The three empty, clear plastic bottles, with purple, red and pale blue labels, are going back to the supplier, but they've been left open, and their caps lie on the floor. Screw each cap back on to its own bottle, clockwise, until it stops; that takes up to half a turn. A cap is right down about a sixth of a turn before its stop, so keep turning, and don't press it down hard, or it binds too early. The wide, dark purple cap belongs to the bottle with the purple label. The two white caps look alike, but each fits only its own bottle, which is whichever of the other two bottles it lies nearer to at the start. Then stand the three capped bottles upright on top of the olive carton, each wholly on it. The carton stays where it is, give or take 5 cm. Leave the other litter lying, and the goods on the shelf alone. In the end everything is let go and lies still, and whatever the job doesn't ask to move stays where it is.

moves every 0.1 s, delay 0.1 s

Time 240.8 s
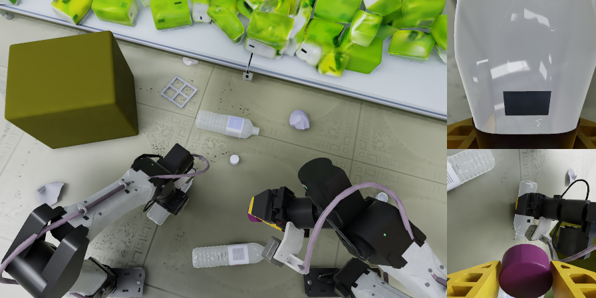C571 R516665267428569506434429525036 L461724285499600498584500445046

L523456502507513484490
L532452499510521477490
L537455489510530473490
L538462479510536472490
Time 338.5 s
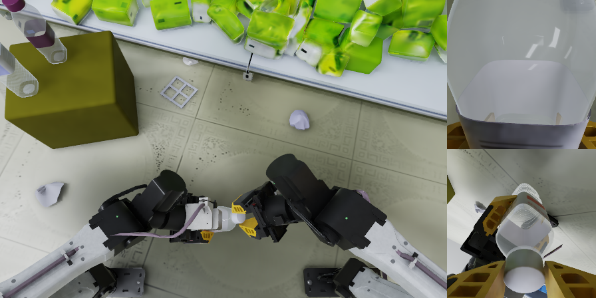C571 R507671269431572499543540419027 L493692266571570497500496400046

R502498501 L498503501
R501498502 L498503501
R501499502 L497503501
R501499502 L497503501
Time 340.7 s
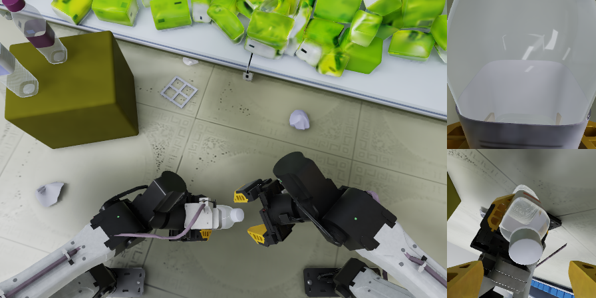C571 R512668271433574502537536415064 L491694267568573500501499400046

R527456506507497505500 L501492511500495497490
R527459499506494505500 L497487530504487497490
R525462495506492505500 L494480546506481496490
R519469492506491505500 L488471562509475494490
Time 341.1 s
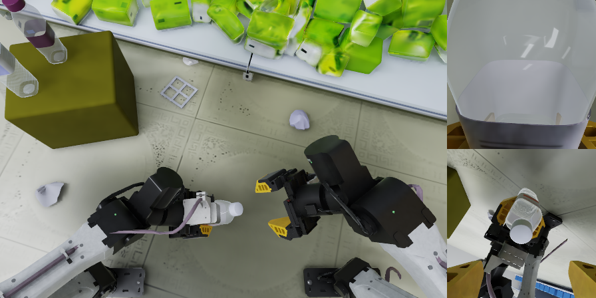C571 R522658272434575503535535413064 L490692273571570506510499401046

R515474492506491504500 L484462572512471493490
R509481493505491504500 L479454576515471493490
R505485496505492504500 L475452574515472494490
R501490498504494504500 L472450573516473494490
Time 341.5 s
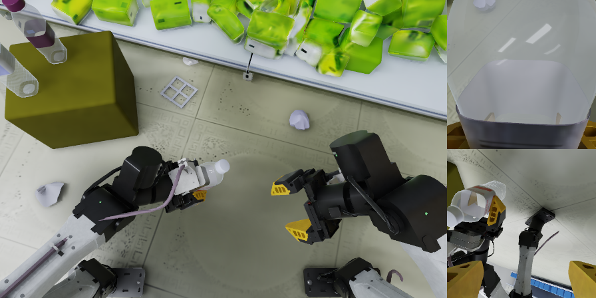C571 R527652270433574501539537415064 L485681295571561535539508408046

R499493499503495503500 L471451572516473494490
R499494499503496503500 L469454572515474493490
R499494499502496503500 L467456572514474493490
R499494500502497503500 L466455570513473491490
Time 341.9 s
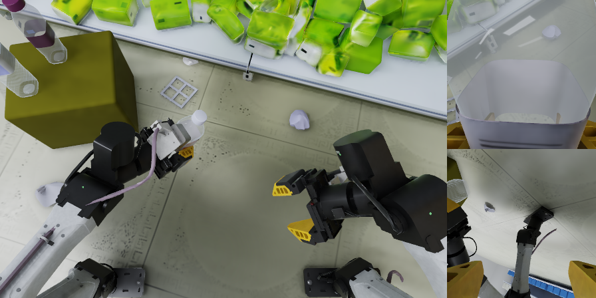C571 R527652270433574501540537416064 L476667317564545562562518424046

R499494500502497503500 L465453568513473490490
R498496500502497502500 L460450563513472487490
R499497499 L456448560512472486490
L449447551510472485490
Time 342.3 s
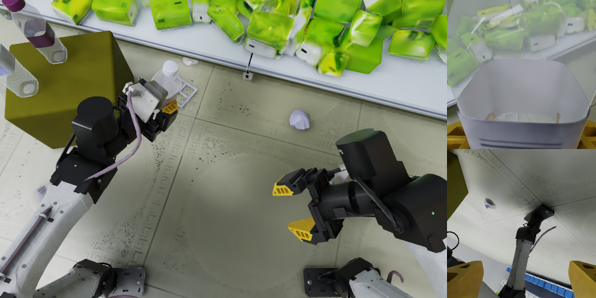C571 R527650270431572500541540418064 L465652337551526582581518444046

L444445545510472484490
L436448536510472485490
L431453531509472486490
L425468525507471488490
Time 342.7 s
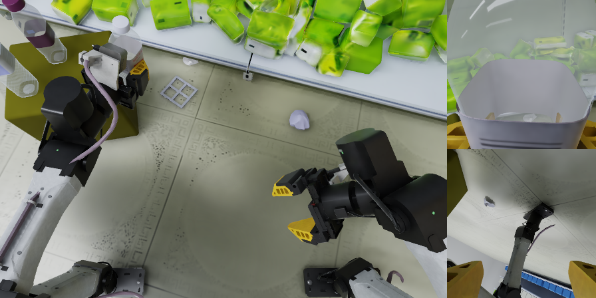C571 R527650270431572500542540419064 L447637349531511595594509468046

L422479521505471490490
L427495517503474492490
L433504514502476494490
L451515510501482496490
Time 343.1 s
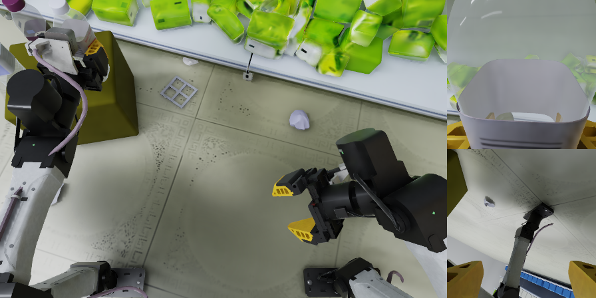C571 R527650270431572500542540418064 L425633354507504600600501493046

L464527507499486497490
L479535506497490499490
L486535505496493499490
L490527504497494500490
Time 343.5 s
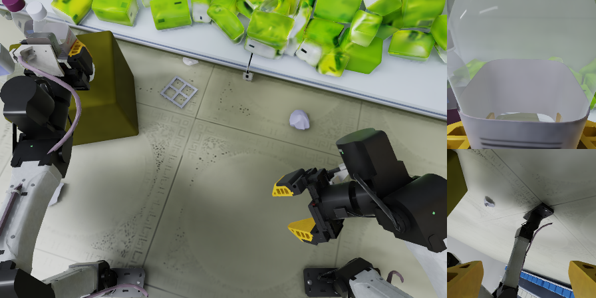C571 R527650270431572500542540418064 L418640354499503600600499501046

L491520504498495500490
L491515504498495500490
L491514504498495500490
L491511504498495500490
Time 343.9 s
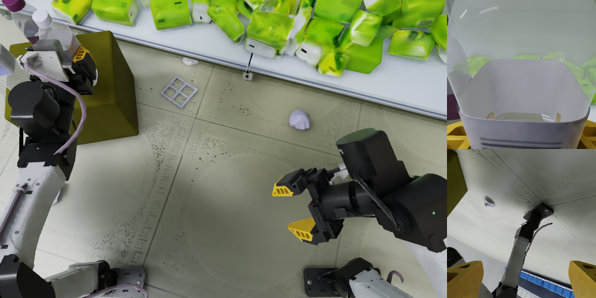C571 R527650270431572500542540418064 L418643354499503600600498501046

L492510504498495500490
L492509504498495500490
L492509504498495500490
L492509504498495500490
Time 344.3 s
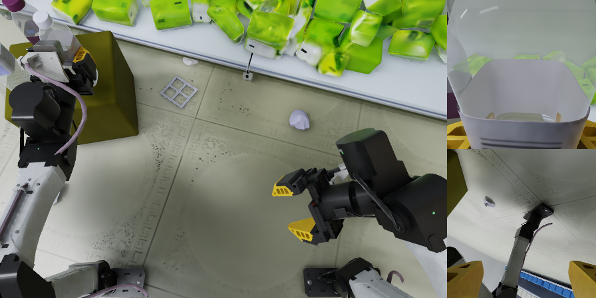C571 R527650270431572500542540418064 L418643355499503600600498501046

L493508503498496501490
L495504501499497501490
L497501500
hold
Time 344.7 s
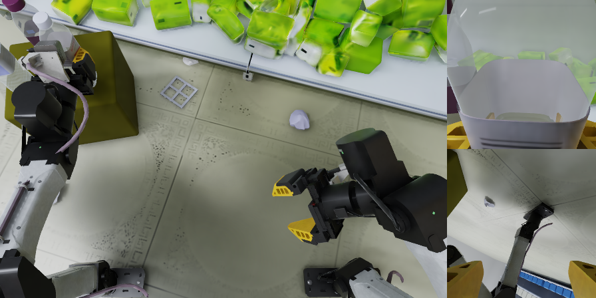C571 R527650270431572500542540418064 L416645355495505600600498505046

hold
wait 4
L500502500
L500504500
L501503500500500500540
